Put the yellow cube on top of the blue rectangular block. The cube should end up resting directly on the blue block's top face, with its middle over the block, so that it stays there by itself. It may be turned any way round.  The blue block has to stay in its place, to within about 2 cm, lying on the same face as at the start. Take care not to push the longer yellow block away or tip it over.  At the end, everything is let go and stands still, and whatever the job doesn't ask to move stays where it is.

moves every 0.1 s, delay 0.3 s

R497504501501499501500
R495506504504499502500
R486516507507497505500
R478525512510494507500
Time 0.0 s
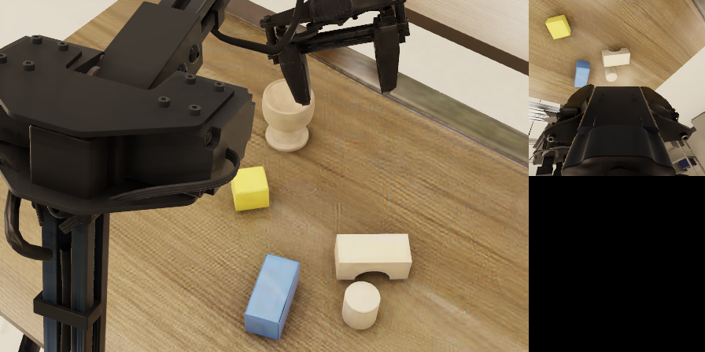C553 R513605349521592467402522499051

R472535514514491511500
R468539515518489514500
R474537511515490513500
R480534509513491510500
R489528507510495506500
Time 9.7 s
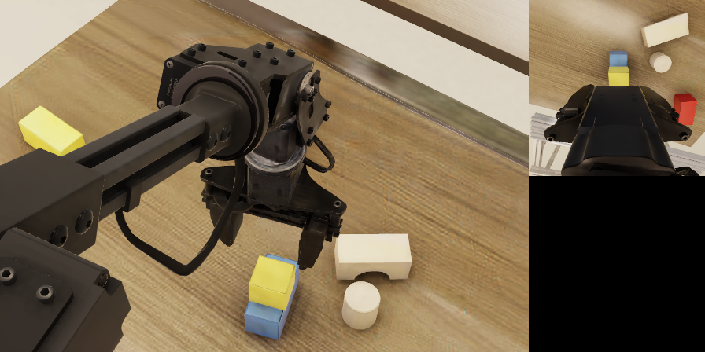C553 R499624328499600498405500531050

hold
hold
hold
hold
hold
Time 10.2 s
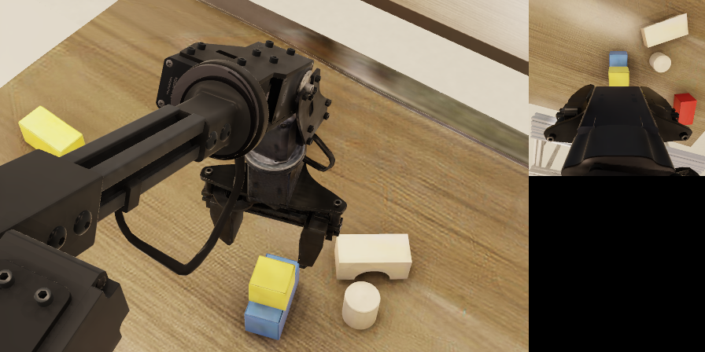C553 R499623328499600498405500531050

hold
hold
hold
hold
hold
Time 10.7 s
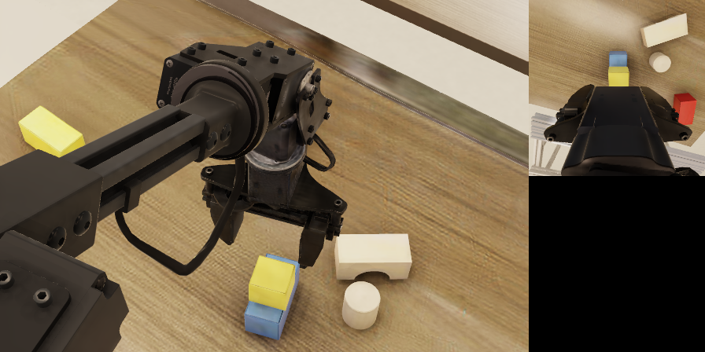C553 R499623328499600498405500531050

hold
hold
hold
hold
hold
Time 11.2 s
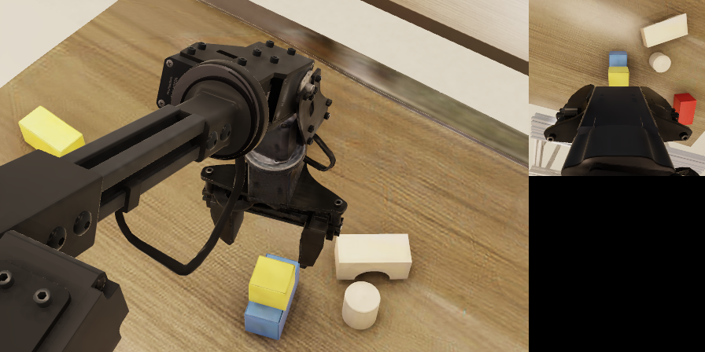C553 R499623328499600498405500531050

done
